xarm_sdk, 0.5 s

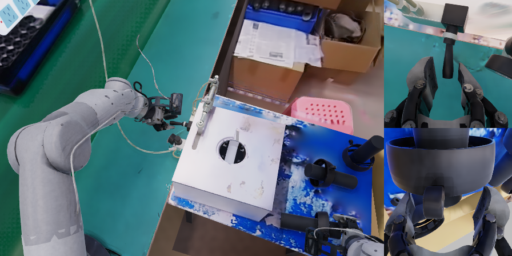R 373 -335 64, 50 -5 -86, 86 17 49, 86. L 564 268 99, 28 -58 -77, -95 -26 -16, 30. Camera 116 56 911, 48 15 -87, 30 -95 0
right.set_servo_cartesian([373.0, -334.5, 63.9, 150.5, 7.1, 97.0])
right.set_gripper_position(580)
left.set_servo_cartesian([563.8, 267.7, 98.6, -168.3, -38.4, -82.3])
left.set_gripper_position(204)

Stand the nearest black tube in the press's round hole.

right.set_servo_cartesian([378.2, -335.3, 52.2, 150.5, 7.2, 96.9])
right.set_gripper_position(97)
left.set_servo_cartesian([563.6, 267.9, 98.3, -168.2, -38.4, -82.3])
